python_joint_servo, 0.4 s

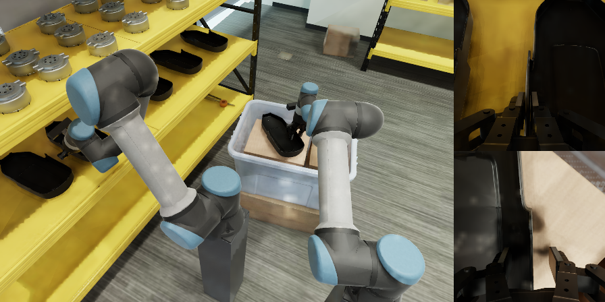R joints -157 -19 53 -123 -86 -25, 696 205 -173, -5 5 -100, 74 -67 -7, 40. L joints -99 -55 118 -194 -88 -10, -37 921 38, 7 65 -76, 100 -1 8, 6. Camera -500 -37 952, 60 32 -73, 47 -88 0
right.servo_j([-2.741, -0.324, 0.930, -2.148, -1.505, -0.437])
right.gripper.move(0.040)
left.servo_j([-1.729, -0.955, 2.063, -3.386, -1.529, -0.167])
left.gripper.move(0.006)

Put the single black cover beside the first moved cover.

right.servo_j([-2.741, -0.324, 0.934, -2.149, -1.503, -0.437])
right.gripper.move(0.000)
left.servo_j([-1.727, -0.951, 2.059, -3.385, -1.531, -0.168])
left.gripper.move(0.038)
